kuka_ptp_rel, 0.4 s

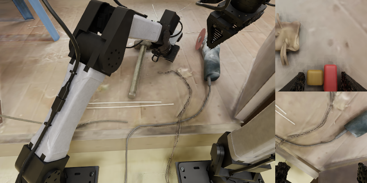R joints -11 87 93 -87 -8 -47, 282 -234 244, 16 12 -98, 60 -80 0, 79. L joints -37 145 114 -20 0 0, 502 -165 14, 49 -36 -80, -60 -80 0, 43. Camera -78 -10 483, 63 0 -78, -4 -100 -3

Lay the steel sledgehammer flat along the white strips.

R: GRIP(79.9)
L: PTP_REL {A1 3.22, A2 -6.98, A3 0.36, A4 -8.18, A5 -2.65, A6 -5.17}
L: GRIP(42.9)
